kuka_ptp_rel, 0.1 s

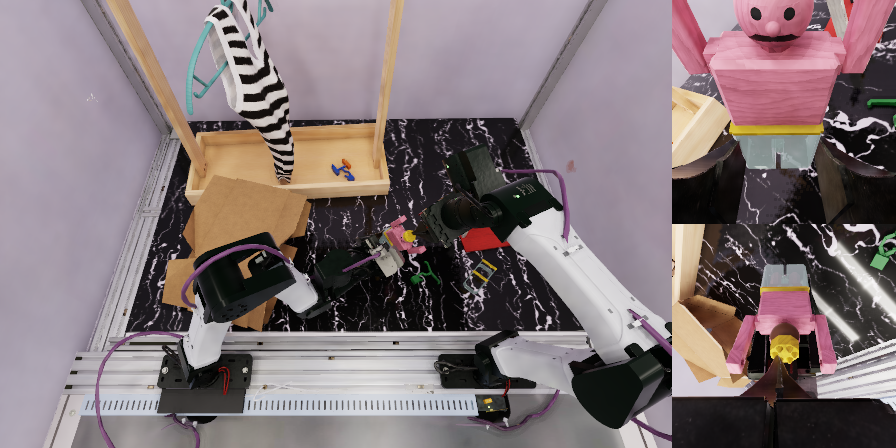R joints 24 70 70 -61 -1 79, 245 -149 220, 43 23 -88, -71 -52 -48, 0. L joints -61 118 41 75 -8 27, 282 -106 93, 61 -79 -4, -71 -53 -46, 54. Camera -118 7 853, 51 2 -86, 0 -100 -2

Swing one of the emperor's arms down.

L: PTP_REL {A1 -0.05, A2 0.06, A3 0.12, A4 -0.06, A5 -0.05, A6 0.00}
L: GRIP(13.9)
